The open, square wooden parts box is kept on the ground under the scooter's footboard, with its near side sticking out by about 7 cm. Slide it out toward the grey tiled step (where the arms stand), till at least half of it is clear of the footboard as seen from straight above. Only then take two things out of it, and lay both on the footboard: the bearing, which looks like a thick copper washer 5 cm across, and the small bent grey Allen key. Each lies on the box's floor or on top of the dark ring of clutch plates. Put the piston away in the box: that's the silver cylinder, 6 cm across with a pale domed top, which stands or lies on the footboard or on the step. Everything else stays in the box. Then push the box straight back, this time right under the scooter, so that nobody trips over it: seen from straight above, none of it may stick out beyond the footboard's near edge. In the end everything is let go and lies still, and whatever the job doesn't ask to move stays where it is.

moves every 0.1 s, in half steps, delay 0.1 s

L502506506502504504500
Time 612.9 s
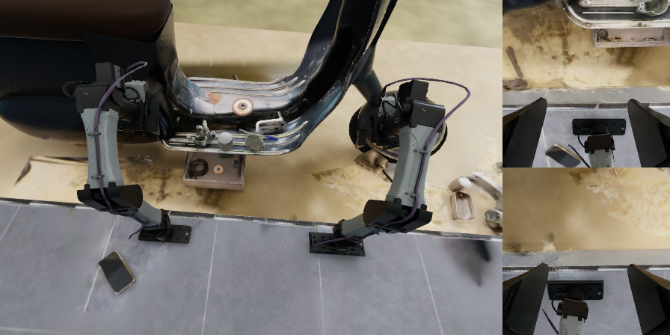C561 R603661360503589545600501493087 L411660373502588547600501493087

L503510514507508508500
L515532517507518514500
L527542516511528517500
L541558511514538523500
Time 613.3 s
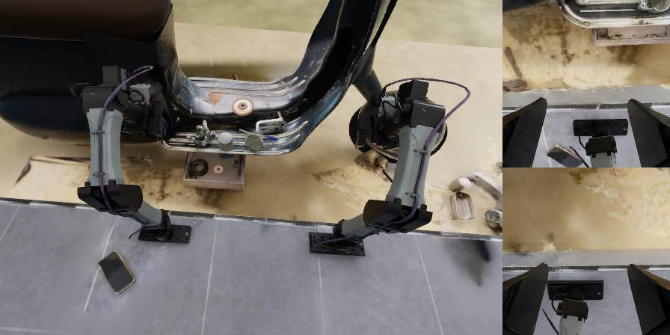C561 R603661360503589545600501493087 L413668374503590543599503486087

L547564511516544525500
L549570513516548527495
L547572517516548525495
L545572519516548525494
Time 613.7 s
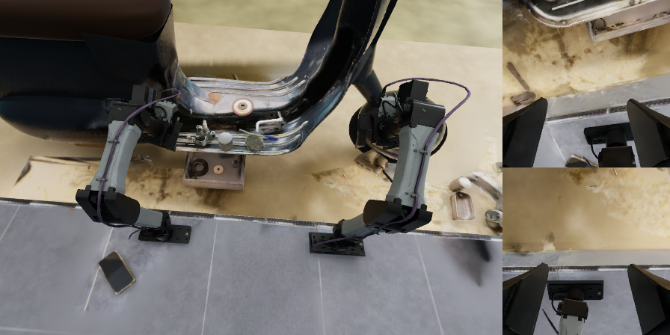C561 R603661360503589545600501493087 L423686371504592540591513460083

L545572519516548525500
L547568519516548525500
L547568517516548525500
L545566517518548523500
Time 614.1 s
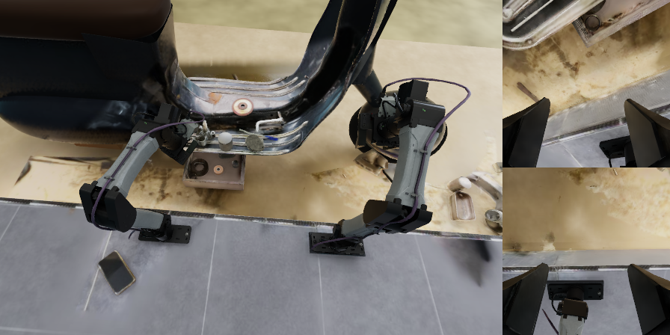C561 R603661360503589545600501493087 L431700370504593537578521440081

L545568517516548523500
L545568517515548521495
L547568519515548521495
L547576517514548523494
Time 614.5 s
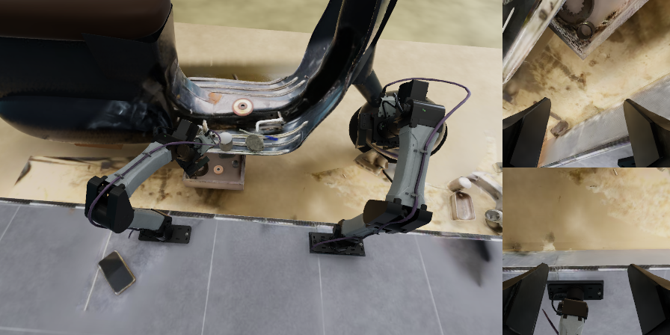C561 R603661360503589545600501493087 L438714368504592538558529424076

L547580515512548523500
L547578515512550523500
L547576515512550523500
L549576515513550521500
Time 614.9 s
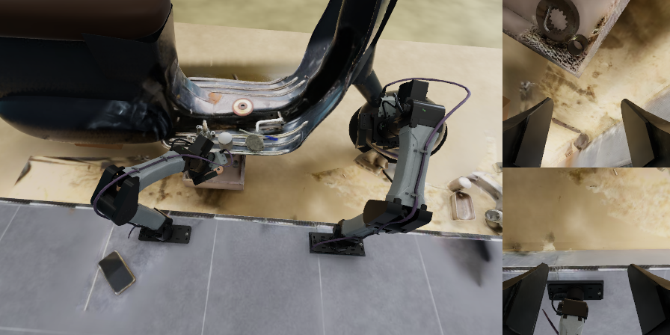C561 R603661360503589545600501493087 L446730367503593537530534411073

L551578515511550521500
L549582515511548519495
L547584517511544517495
L533580520509534513500
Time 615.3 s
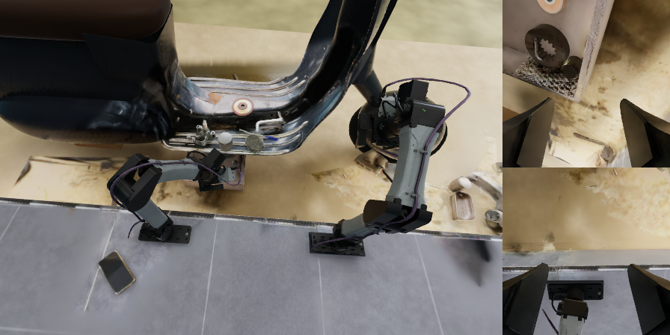C561 R603661360503589545600501493087 L452746365502593535505535407069

L524572522507524510500
L514554523507516508500
L507542520506510506500
L501528514504506506500
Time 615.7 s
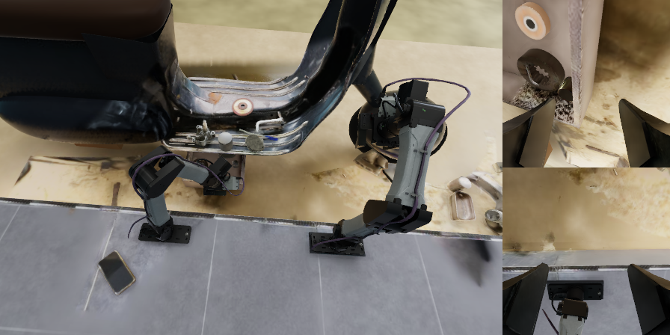C561 R603661360503589545600501493087 L454755367501594535498535406069

L494520506502504506500
L494510504500504506500
L492506503502504506500
L492504503
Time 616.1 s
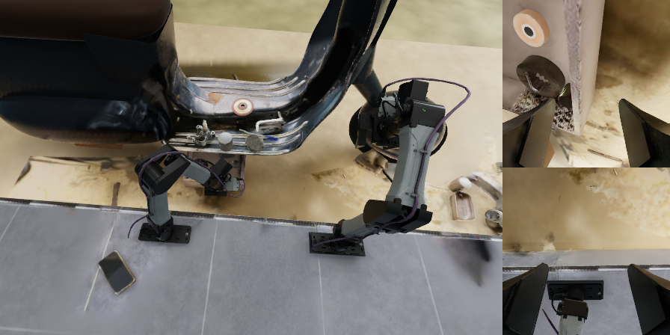C561 R603661360503589545600501493087 L454757368502593536497536407069

L492504501
L490504499
L490504499498502506500
L490504499498502506500
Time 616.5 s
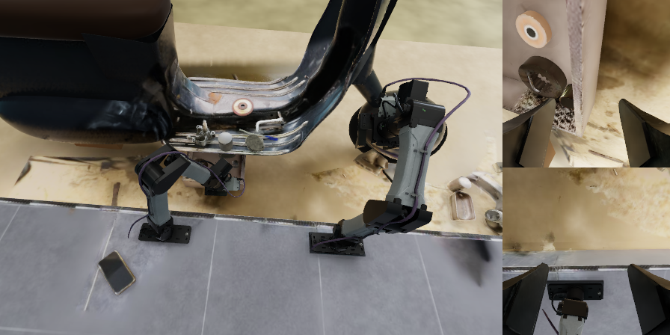C561 R603661360503589545600501493087 L454757368502593536497536407069

L490504499498502506500
L492504497498502506500
L492504497498502506500
L492504497498502506500
L492504499498502506500
L492504499498502506500
L492504499500502506500
L492502499
L492502499
L492502499
L492502499
L492502499
L492502499
L492502499
L494502498
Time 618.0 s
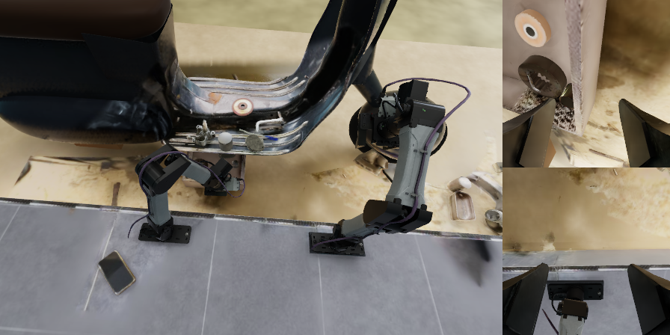C561 R603661360503589545600501493087 L454757368501593537496537407069

L494504498
L496504498
L496502496
L498502498
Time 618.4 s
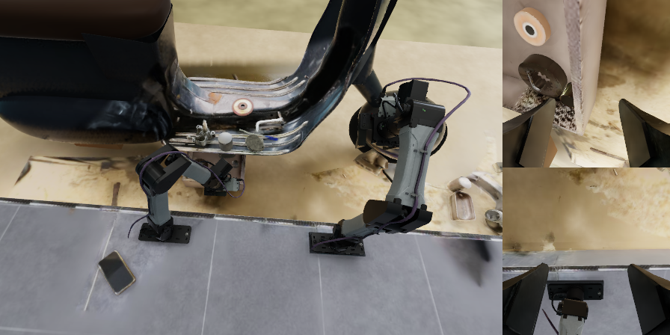C561 R603661360503589545600501493087 L453757368500593537496537407069

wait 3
L498506500
L498512504
L499528512
L503540520
L506552530
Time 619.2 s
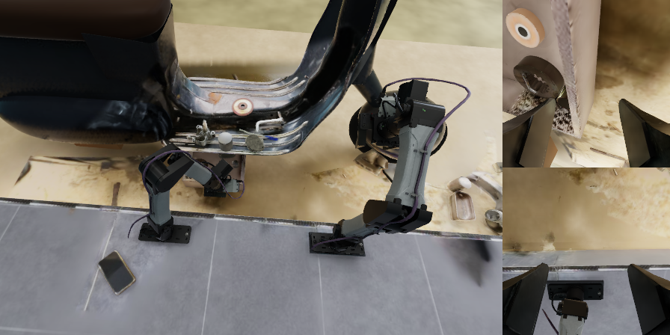C561 R603661360503589545600501493087 L452762367498594535494534406069

L509554541504498494500
L518548551505498492500
L524540554507500489500
L527532548509502489500
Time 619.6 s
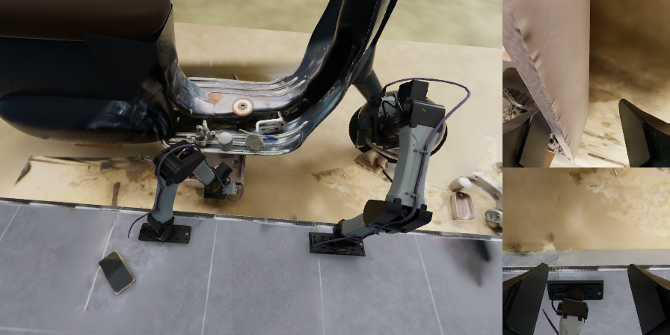C561 R603661360503589545600501493087 L451772371496594534494533406069

L523526539507502489500
L520518531505500490500
L518510529503500492500
L518502525503500492482
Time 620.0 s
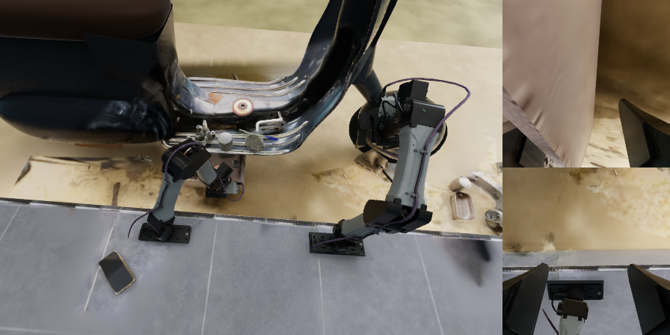C561 R603661360503589545600501493087 L452776374496594535494535406065

L517500519503500492482
L513500515501500492489
L513500513501500492500
L511500511500500494500
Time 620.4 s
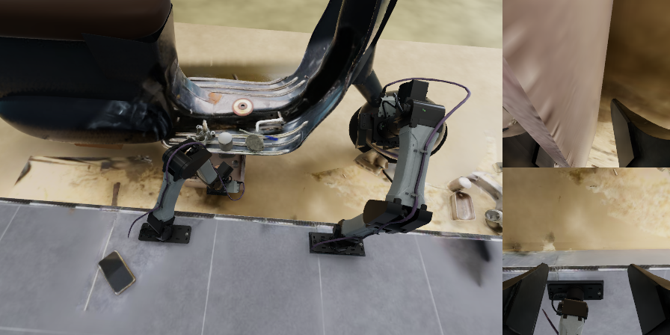C561 R603661360503589545600501493087 L452776375497593536494536407051

L511500509500500494500
L511502509500500494460
L511500509500500494460
L511500509500500494465
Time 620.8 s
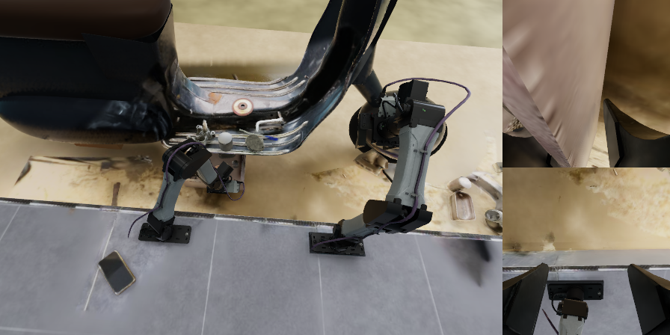C561 R603661360503589545600501493087 L452776375497593536494536407031

L511502507500500494470
L511502507500500494470
L511502507500500494470
L511502507500500494490
L511502507500500494490
L511502507500500494490
L511502507500500494490
L511502507500500494490
L511502507500500494490
L511502507500500494490
L511502507500500494490
L509474513504498496490
L509446515510496497490
L507424520514496497490
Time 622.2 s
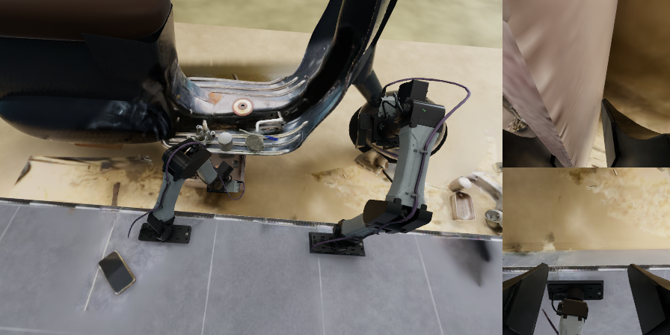C561 R603661360503589545600501493087 L452775374497594535494535406030

L508402530520494499490
L506406530520494499473
L513412539524492496475
L512424529520490499477
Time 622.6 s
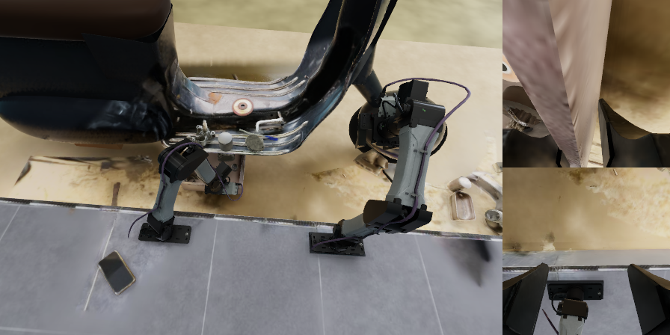C561 R603661360503589545600501493087 L450774368496596526493526404024

L509432507512490499477
L505436482504490500477
L499440460496490502478
L500444468498490502480
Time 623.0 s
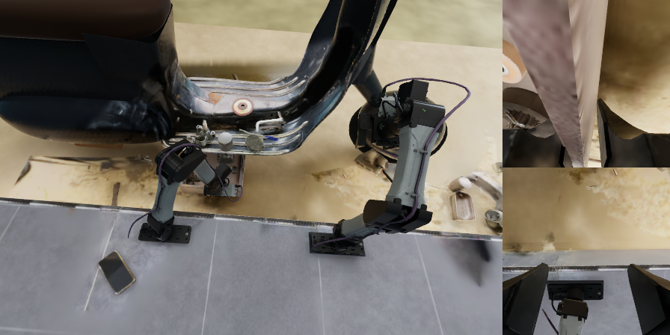C561 R603661360503589545600501493087 L450772360496598517493517402019

L497446460494490502482
L493446454490490505484
L491446461492490505485
L488448447486490505486
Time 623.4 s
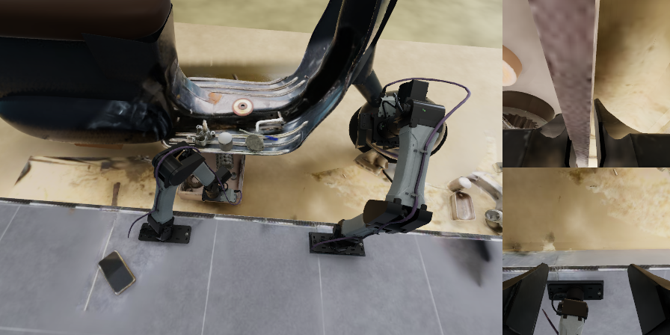C561 R603661360503589545600501493087 L449771352495600507493507400014

L483452435480490507487
L484454439482490507488
L481458433479490509488
L477462421475490510488
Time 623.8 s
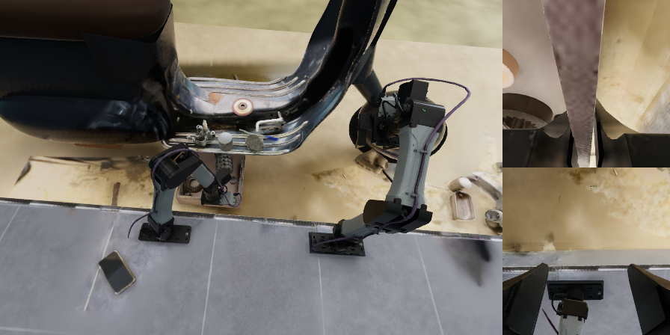C561 R603661360503589545600501493087 L449769347496600502494501400013

L475466422475492510490
L471470422473492512490
L471476432475492512490
L474482440477492510490
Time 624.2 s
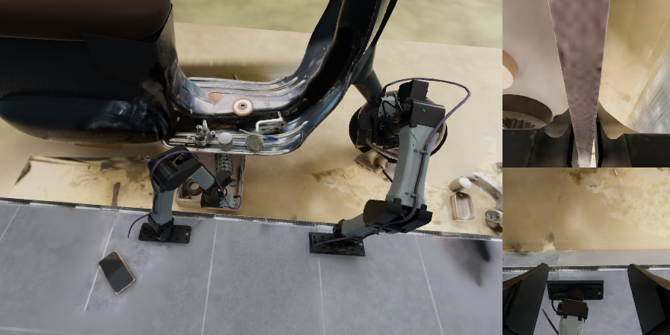C561 R603661360503589545600501493087 L449769343496600499494499400012

L481492453482494507490
L487498461486494505490
L490498465488494505490
L494498472490494503490
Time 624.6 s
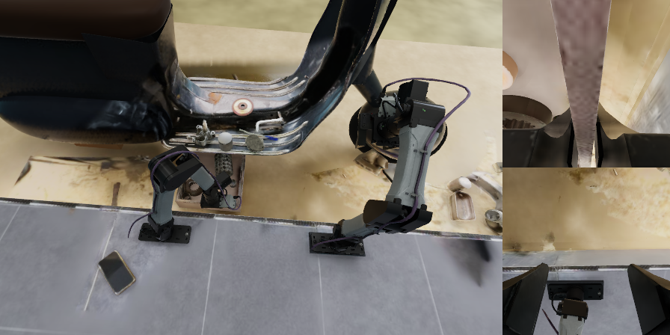C561 R603661360503589545600501493087 L449770343496600499494499400012

L498496478492494501490
L501496482494494500490
L505496486496494498490
L507496487498494498490
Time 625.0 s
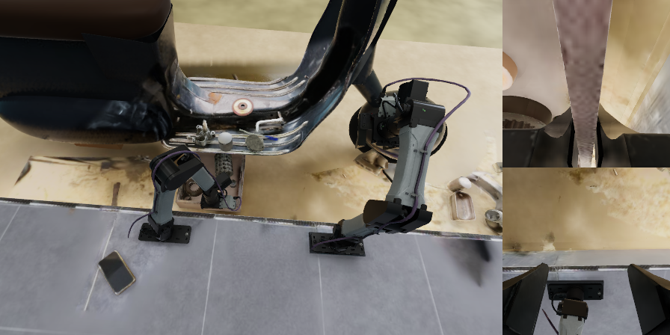C561 R603661360503589545600501493087 L449770343497600500494499400012

L511494489500494496490
L513494491500494496490
L513492491500494496490
L513492491500494496490
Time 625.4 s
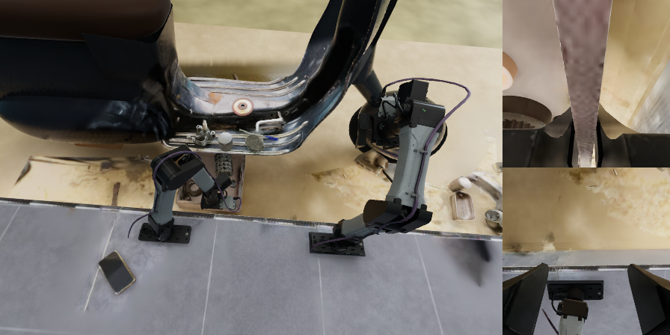C561 R603661360503589545600501493087 L449771342497600501494501400012

L511490489500496496490
L511490489498496496490
L500500500500500500490
hold
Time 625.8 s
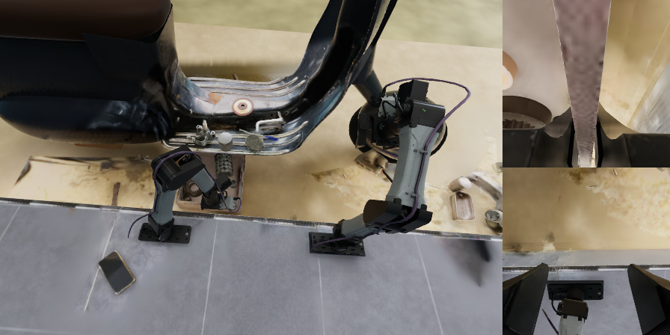C561 R603661360503589545600501493087 L449771342497600501494501400012

hold
L502494500
L502492500
L502492500
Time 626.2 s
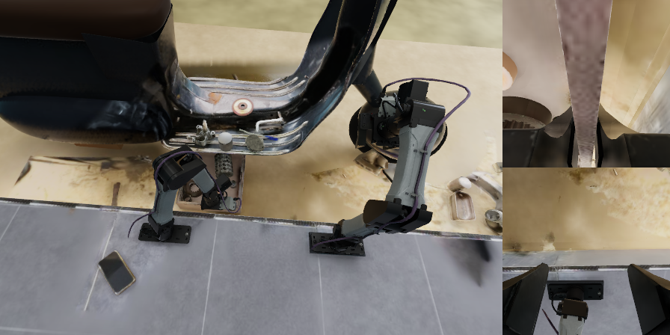C561 R603661360503589545600501493087 L449772342498600501494501400012

L502494500
L502494500
L502494500
L502492500
L502494500
L502494500
L504496502500498498490
L508500503500498496490
L506504504
L506508504
L506510502
L506510500
L506506500500500498532
L506504500500500498532
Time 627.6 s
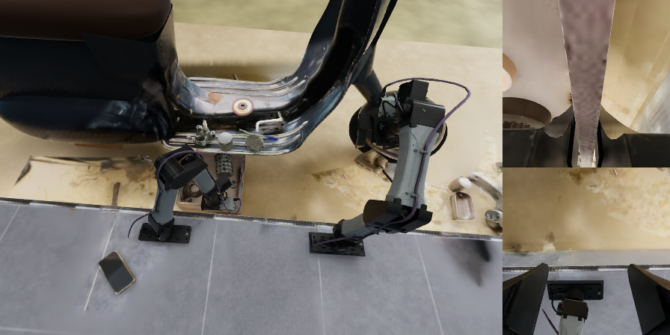C561 R603661360503589545600501493087 L449773342498600501494501400017

L506502502500498498526
L504502502
L504502502
L504502502
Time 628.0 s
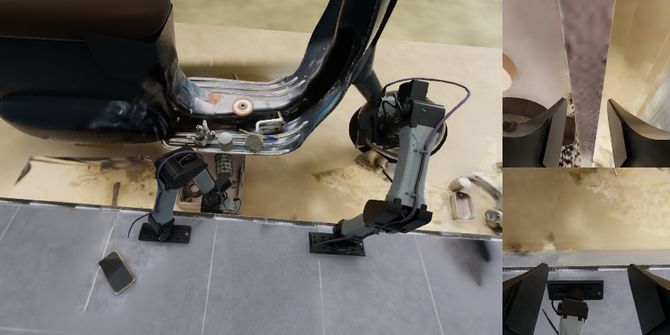C561 R603661360503589545600501493087 L449773342498600501494501400043

L504502502
L500494496496498500500
L493486490494498502500
L489460485492500505500
L487438481490500507500
L493410488494498500500
L495398492492496499500
